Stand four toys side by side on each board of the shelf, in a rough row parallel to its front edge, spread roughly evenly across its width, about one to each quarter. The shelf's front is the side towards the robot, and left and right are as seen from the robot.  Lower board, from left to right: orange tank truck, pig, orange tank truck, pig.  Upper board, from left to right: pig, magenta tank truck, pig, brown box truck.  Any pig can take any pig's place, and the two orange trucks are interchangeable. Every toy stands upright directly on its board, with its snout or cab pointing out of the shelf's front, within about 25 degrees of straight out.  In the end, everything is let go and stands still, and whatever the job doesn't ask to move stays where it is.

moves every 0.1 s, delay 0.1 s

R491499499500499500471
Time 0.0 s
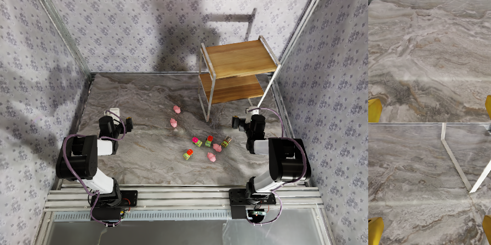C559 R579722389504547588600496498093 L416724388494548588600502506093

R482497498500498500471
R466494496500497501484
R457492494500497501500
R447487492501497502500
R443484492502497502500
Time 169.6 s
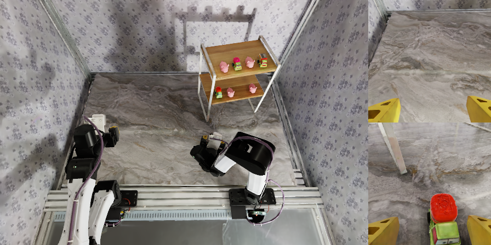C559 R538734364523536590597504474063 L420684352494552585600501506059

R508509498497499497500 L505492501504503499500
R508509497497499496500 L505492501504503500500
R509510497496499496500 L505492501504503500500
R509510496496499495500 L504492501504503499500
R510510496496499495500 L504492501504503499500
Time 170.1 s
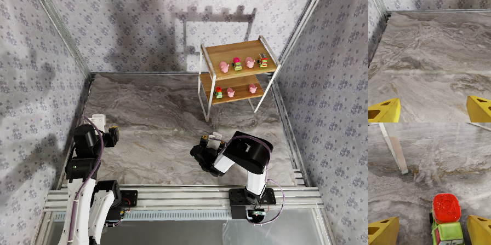C559 R537734365522536591597505475063 L420684352494552585600501506059

R510510496496499495500 L504491501504503499500
R510510496496500495500 L505492501504503499500
R510510496496500495500 L505492501504503499500
R510510496496500495500 L505492501504503500500
R510510496496500495500 L505492501504503499500
R510510496496500495500 L504492501504503499500
R510510496496500495500 L504492501504503499500
R509510496496500495500 L505492501504503499500
R508509496496499496500 L505492501504503499500
R505506497497499497500 L505492501504503499500
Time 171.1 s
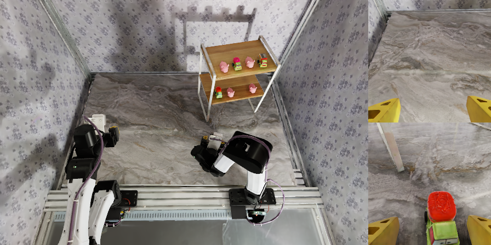C559 R539736364523537590597503474063 L420684352494552585600501506059

R503504498498499498500 L505492501504503499500
R502503499 L505492501504503499500
R502502499 L505492501504503500500
R502502499 L504492501504503499500
R502502499 L504492501504503499500
R502502499 L504492501504503500500
R502502499 L504492501504503500500
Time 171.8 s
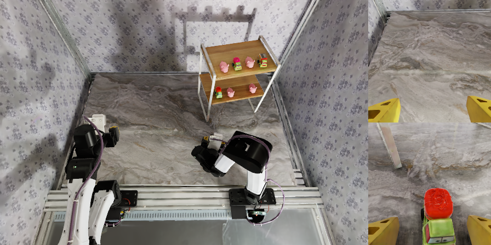C559 R539737364523538590597501475063 L420684352494552585600501506059

R501502499 L504492501504503500500
L504492501504503500500
L504492501504503500500
L504492501504503500500
L503493501504502500500
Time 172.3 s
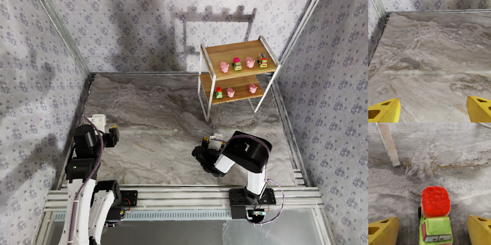C559 R540737364523538590597500475063 L420684351495552585600501505059

L502494502503501500500
L501495502
L501496502
L500496502
R499499500500500500460 L500496502
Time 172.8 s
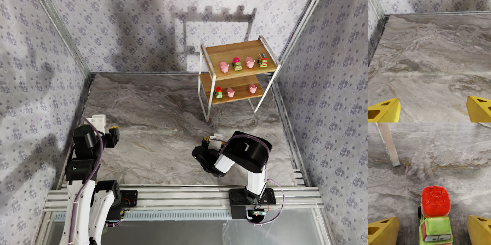C559 R540737364523538589597500475063 L420683351496551586600501504059

R500499500500500500460 L500496502
R500499500500500500476 L500496502
R500499500500500500493 L500496502
R500499500500500500493 L500496502
R500499500500500500494 L500497502
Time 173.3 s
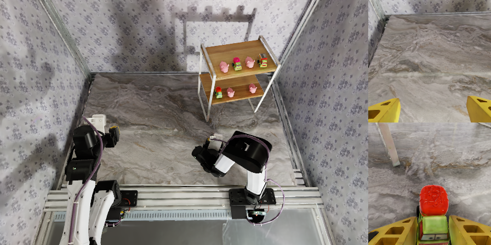C559 R540737364523538589597500475029 L420683351496550586600501504059

R500491500500500500504 L500498501
R501482499
R506467501500499500500
R510456503499498500500
R523455509497495499500
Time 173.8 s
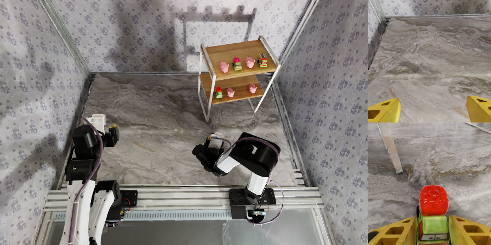C559 R540731364522538590597502475029 L420682352496549587600501504059

R533460512494491497500
R539463516492486494500
R535462520492481494500
R528459523494477494500
R522458524495473494500
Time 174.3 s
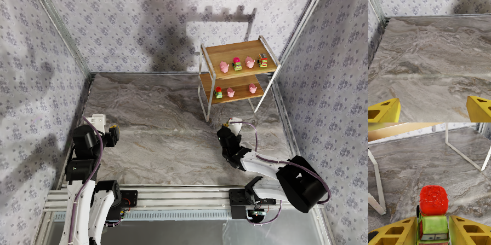C559 R558712372518540590598504478029 L421682352496549587600501504059

R515451527500471495500
R511440531506469497500
R509438531511470498500
R509437531514471499500
R501444531514474500500
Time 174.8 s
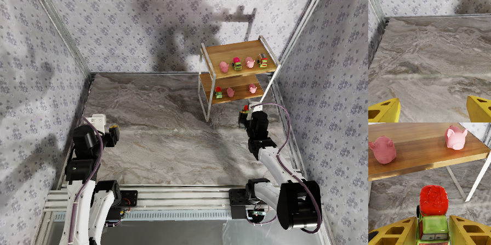C559 R575698382503541591600500497029 L421682352496549587600501504059

R496451533513477500500
R488459527512481500500
R487462522513485500500
R488463517513489500500
R492463516513493500500
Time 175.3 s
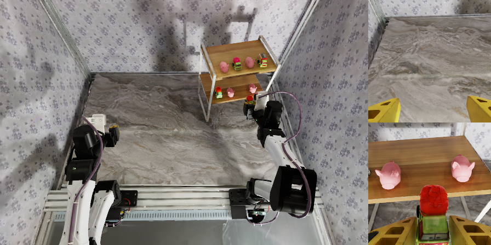C559 R576693390485539591599503515028 L421682352496549587600501504059

R494463514513495499500
R495464512513496499500
R496465510512496499500
R496466510512496500500
R496467509511496500500
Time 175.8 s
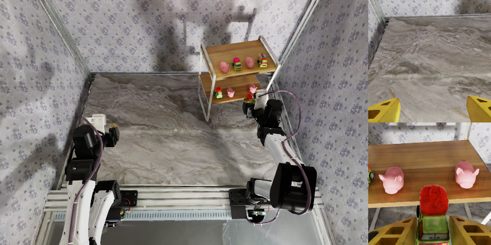C559 R576692392483537591598502517028 L421682352496549587600501504059

R496467509511497500500
R497467509511497499500
R497468509511497499500
R497468509511497499500
R497467509511497500500
R497467509511497500500
R497467509511497500500
R497467509511497500500
R497468509511497500500
R498471508510498499500
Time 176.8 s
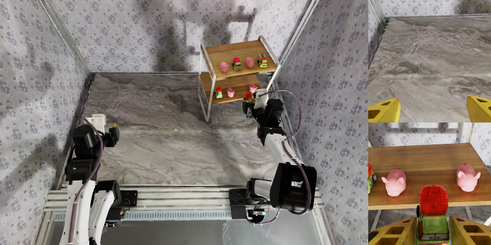C559 R575690392482535592598502519028 L421682352496549587600501504059

R498480505507499500500
R499488503504499500500
R499490502503499500500
R499490502503499500500
R499490502503499500500
R499490502503499500500
R499491502503499500500
R499491502503500500500
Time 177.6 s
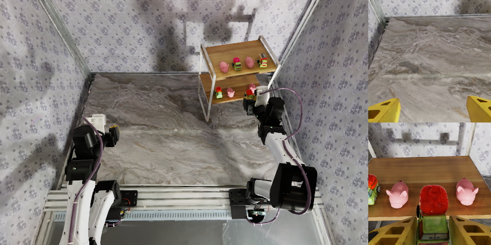C559 R575686394480531593598501520028 L421682352496549587600501504059

R499490502503500500500
R500491502
R499493509
R498496516
R496500525
R496502530503500500500
R495503531503501499500
R495501529502501499500
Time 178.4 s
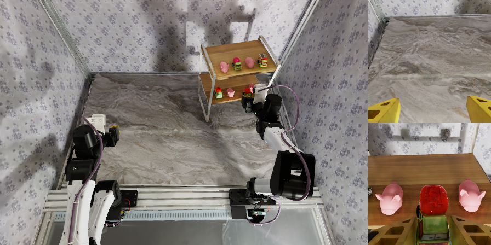C559 R574690400479532592598502521028 L421682352496549587600501504059

R496497523502502499500
R498498519501502499500
R499500515501502499500
R499503512499502499500
R499504510
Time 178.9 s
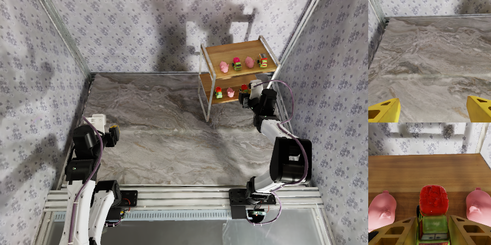C559 R573694407479534591597502522028 L421682352496549587600501504059

R498502509499502498500
R499503508
R499505507
R499507505
R499504504
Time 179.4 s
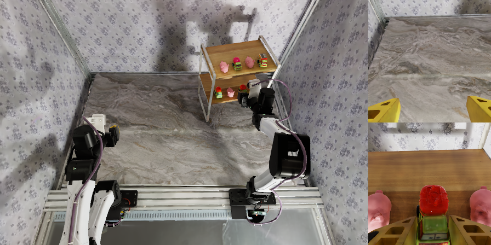C559 R573696409479537591598502522028 L421682352496549587600501504059

R499501504
R499501503
R499501502
R500501502
R500501502
